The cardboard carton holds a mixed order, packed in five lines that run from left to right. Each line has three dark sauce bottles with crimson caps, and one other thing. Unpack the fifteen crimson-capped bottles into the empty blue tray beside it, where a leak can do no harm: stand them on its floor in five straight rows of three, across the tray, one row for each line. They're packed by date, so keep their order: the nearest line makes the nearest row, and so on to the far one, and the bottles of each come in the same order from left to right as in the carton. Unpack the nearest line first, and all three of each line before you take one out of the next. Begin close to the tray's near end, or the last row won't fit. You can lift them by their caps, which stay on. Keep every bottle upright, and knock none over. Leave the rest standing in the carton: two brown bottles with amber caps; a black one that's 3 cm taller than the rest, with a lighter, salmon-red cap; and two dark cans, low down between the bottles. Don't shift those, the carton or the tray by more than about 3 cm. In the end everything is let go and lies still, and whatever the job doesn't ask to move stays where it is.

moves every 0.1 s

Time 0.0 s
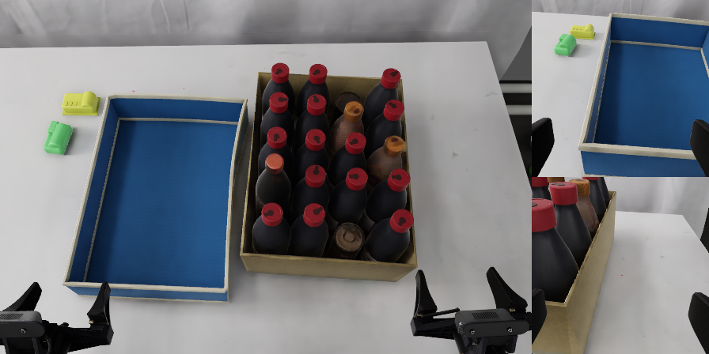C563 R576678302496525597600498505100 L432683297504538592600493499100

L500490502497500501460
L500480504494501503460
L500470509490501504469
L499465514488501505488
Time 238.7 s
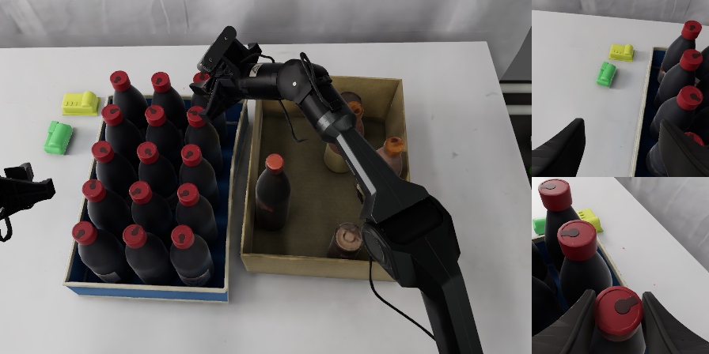C563 R475670386426552542548498588031 L417645326488565575599500515054

R499501495497499501490
R499501496497499501490
R499501496
R500501497
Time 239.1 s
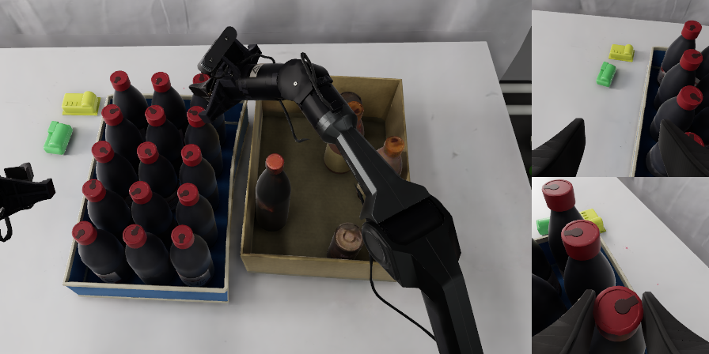C563 R475670385425552541547499588031 L417645326488565575599500515054

hold
hold
hold
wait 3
R500500500500500500523
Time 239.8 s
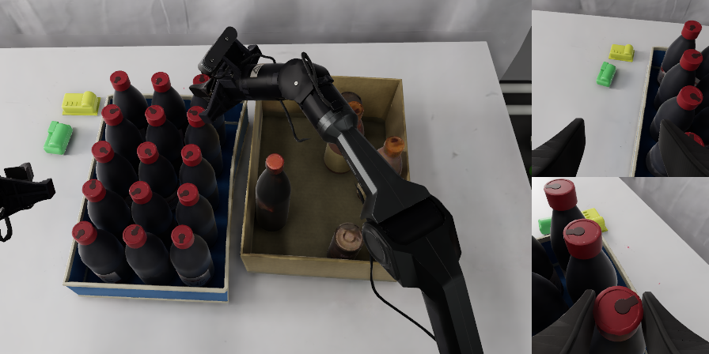C563 R475670385425553540547500588033 L417645326488565575599500515054

R500500500500500500523
R504491497500500499519
R509491495499501498500
R519496489497504497500
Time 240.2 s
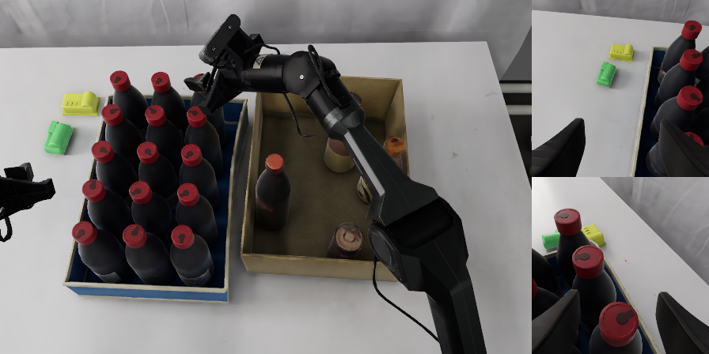C563 R476661383424549543548499588053 L417645326488565575599500515054

R528500484495507495500
R533508481495510494500
R535511482495512494500
R536513482496513495500
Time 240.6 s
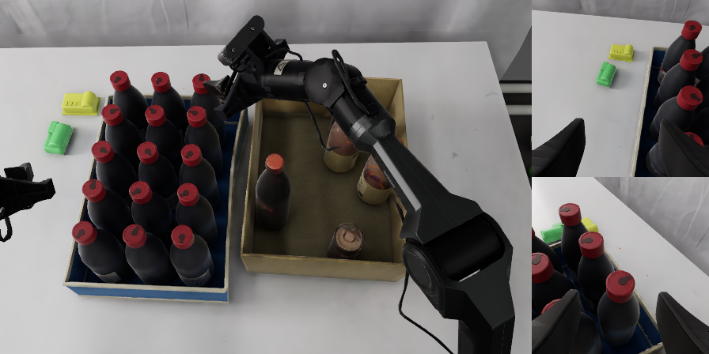C563 R487656376430552549557501582053 L417645326488565575599500515054

R537514481496513495500
R538514481496513495500
R538514481496513495500
R538514481496513495500
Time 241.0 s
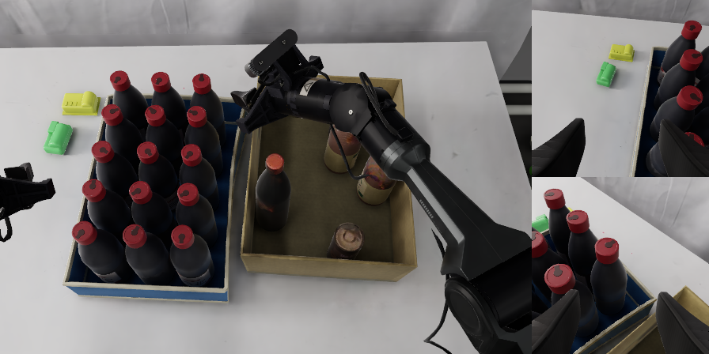C563 R499653369438554557569502573053 L417645326488565575599500515054

R538514481496512495500
R538514481496512495500
R538514480496512495500
R538513480497512496500
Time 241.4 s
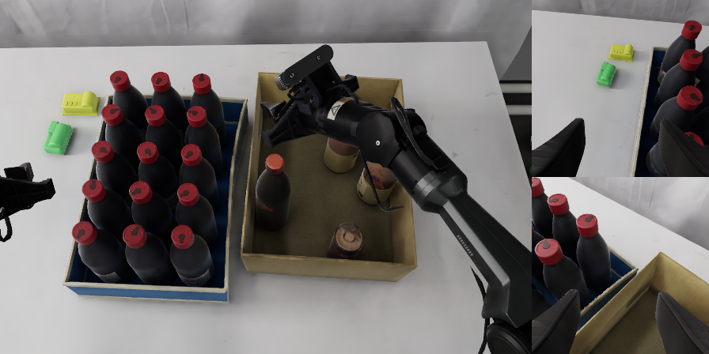C563 R511651361447556564578502562053 L417645326488565575599500515054

R538513480497512496500
R538513481497511496500
R538513481496511495500
R538512480496511495500
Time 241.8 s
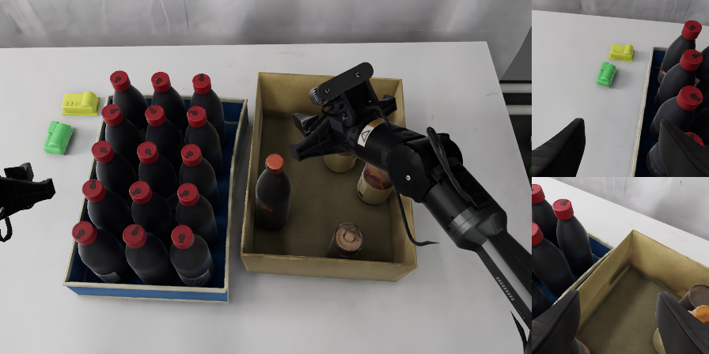C563 R524649354457556570586502551053 L417645326488565575599500515054

R538512480496511496500
R538514478495511495500
R538516478494511495500
R538516478493511495500
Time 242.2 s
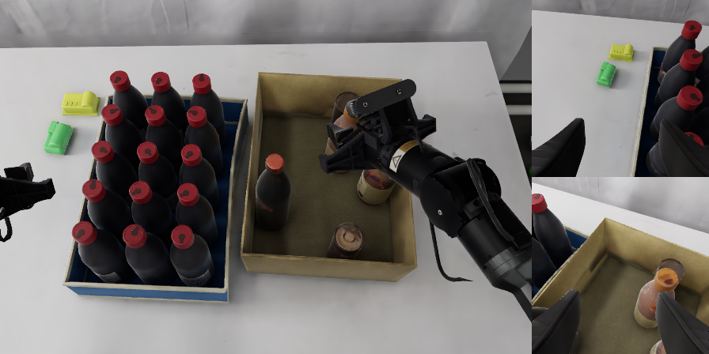C563 R536647347466556575592503539053 L417645326488565575599500515054

R539516478493511495500
R539515478494510495500
R539515478494510495500
R539515478493511495500
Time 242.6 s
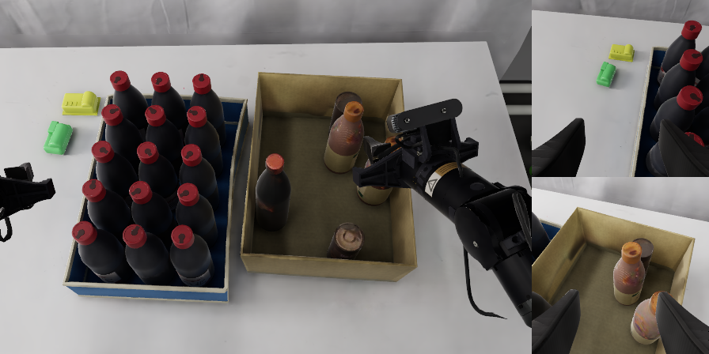C563 R548645340475557578596503528053 L417645326488565575599500515054

R539515478493511495500
R540514477493511495500
R540514477493511495500
R540514477493511496500
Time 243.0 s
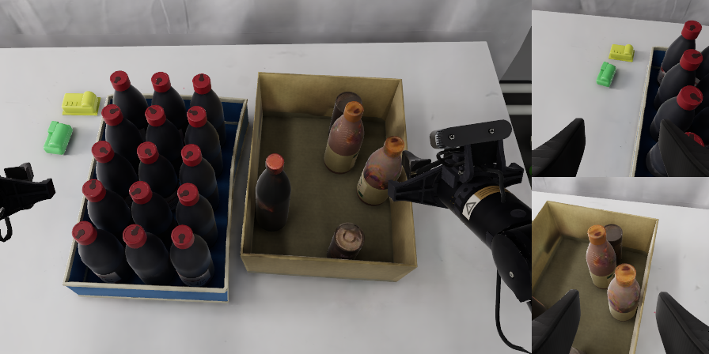C563 R561643332485559580599504516053 L417645326488565575599500515054

R539514478493511496500
R527515486493508496500
R523515488493506496500
R521515488493506497500
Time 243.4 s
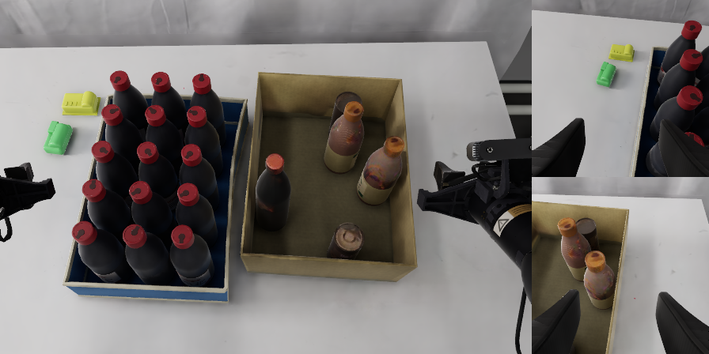C563 R570642327494559580600503505053 L417645326488565575599500515054

R522515488493506497500
R517516491493504497500
R514516493492503497500
R512516494493502497500
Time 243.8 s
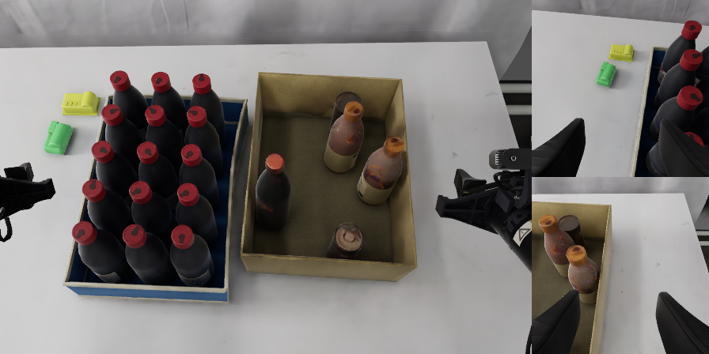C563 R576642323499560580600503499053 L417645326488565575599500515054

R511516495493502497500
R510514496493502497500
R510515496493502498500
R510515496493502498500
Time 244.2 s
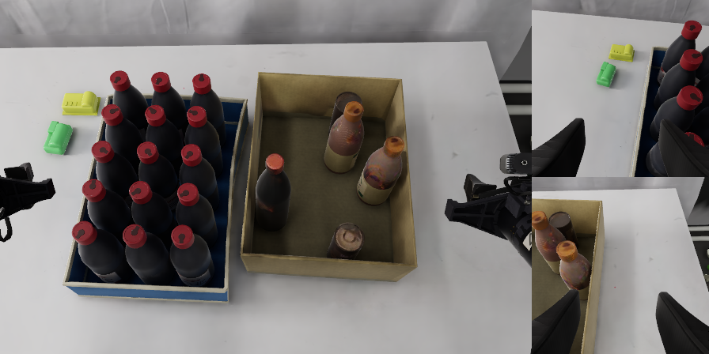C563 R579642322501561579600503496053 L417645326488565575599500515054

R510513496494502498500
R507514498494501498500
R504514500494500498500
R502515501494500498500
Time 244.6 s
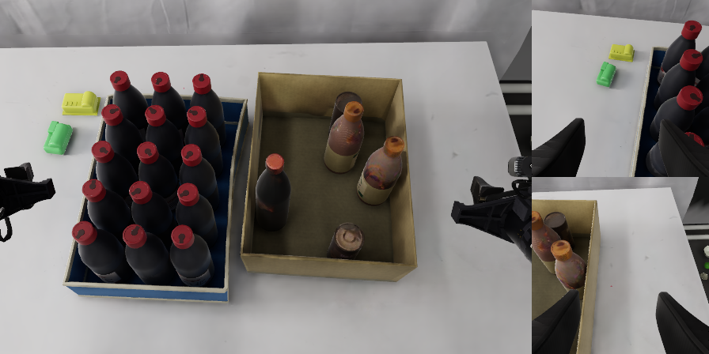C563 R580641321503561580600503495053 L417645326488565575599500515054

R502515501494500498500
R502515501494500498500
R503515502494500498500
R502514502494499498500
R502509501496499498500
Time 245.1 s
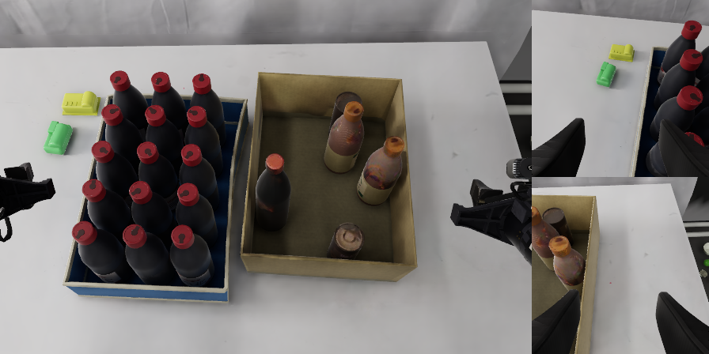C563 R580643320503562578600502495053 L417645326488565575599500515054

R501507501497499499500
R501505502
R501503501
hold
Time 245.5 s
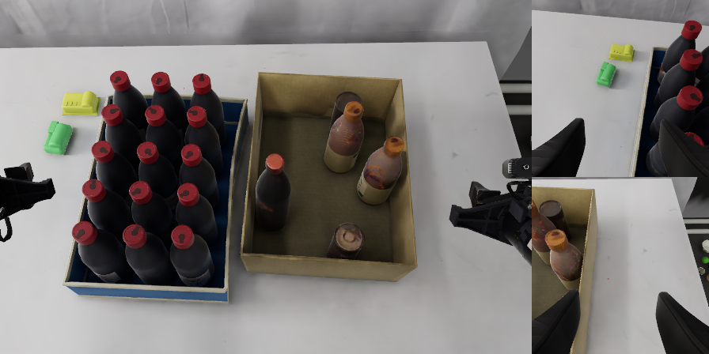C563 R581644320503564577600500496053 L417645326488565575599500515054

hold
hold
hold
hold
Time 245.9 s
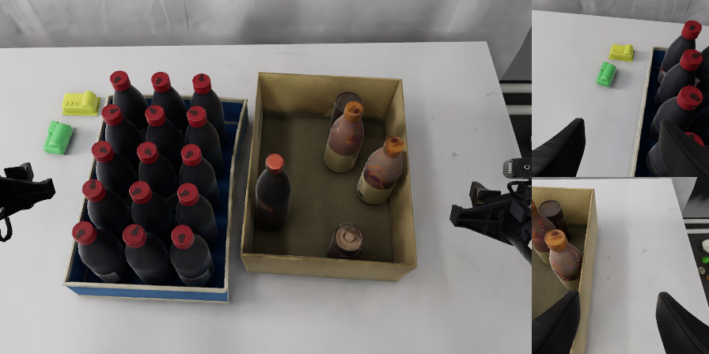C563 R581644320503564577600500496053 L417645326488565575599500515054

hold
hold
hold
hold
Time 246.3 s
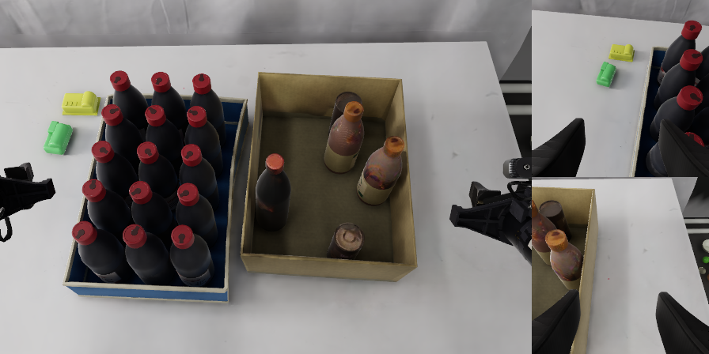C563 R581644320503564577600501496053 L417645326488565575599500515054

hold
hold
hold
hold
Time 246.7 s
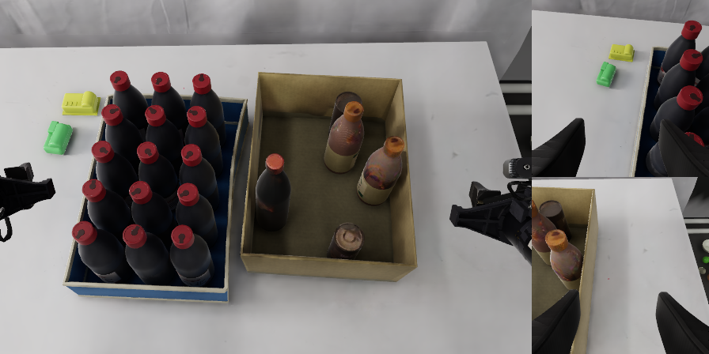C563 R581644320503564577600501496053 L417645326488565575599500515054

hold
hold
hold
hold
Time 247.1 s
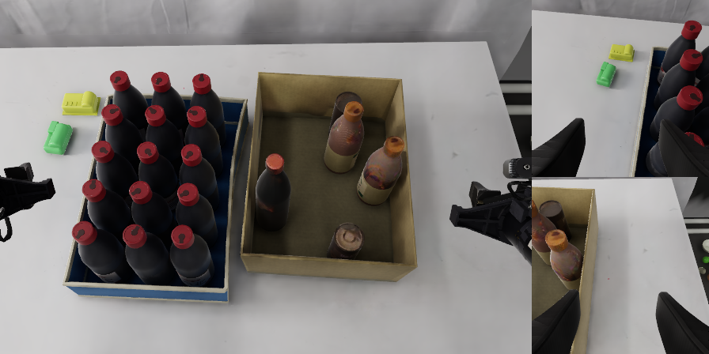C563 R581644320503564577600501496053 L417645326488565575599500515054

done
